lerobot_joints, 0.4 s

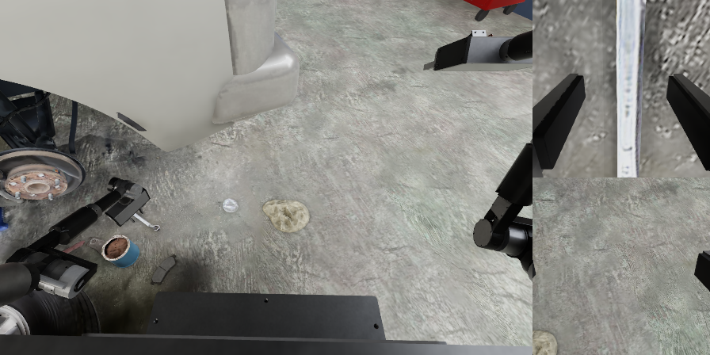R joints 146 -75 -84 -100 14 107 -4, 719 -420 666, 76 0 -65, 0 -100 1, 82. L joints -116 -81 110 -35 -5 54 -71, 633 560 22, 10 19 -98, 85 -52 -1, 42. Torso joints 68. Base. Camera 149 -2 1003, 58 1 -81, 2 -100 0
{"right_j1.pos": 145.9, "right_j2.pos": -75.3, "right_j3.pos": -84.0, "right_j4.pos": -99.8, "right_j5.pos": 14.4, "right_j6.pos": 107.2, "right_j7.pos": -3.8, "right_grip.pos": 100, "left_j1.pos": -115.7, "left_j2.pos": -81.5, "left_j3.pos": 110.2, "left_j4.pos": -35.1, "left_j5.pos": -5.1, "left_j6.pos": 54.4, "left_j7.pos": -71.1, "left_grip.pos": 52, "t1.pos": 68.4, "forward.pos": 0.0, "left.pos": 0.0, "turn_left.pos": 0.0}

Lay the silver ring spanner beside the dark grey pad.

{"right_j1.pos": 145.9, "right_j2.pos": -75.3, "right_j3.pos": -84.0, "right_j4.pos": -99.8, "right_j5.pos": 14.4, "right_j6.pos": 107.2, "right_j7.pos": -3.8, "right_grip.pos": 100, "left_j1.pos": -116.8, "left_j2.pos": -82.0, "left_j3.pos": 110.5, "left_j4.pos": -31.9, "left_j5.pos": -5.2, "left_j6.pos": 52.4, "left_j7.pos": -71.1, "left_grip.pos": 52, "t1.pos": 68.4, "forward.pos": 0.0, "left.pos": 0.0, "turn_left.pos": 0.0}
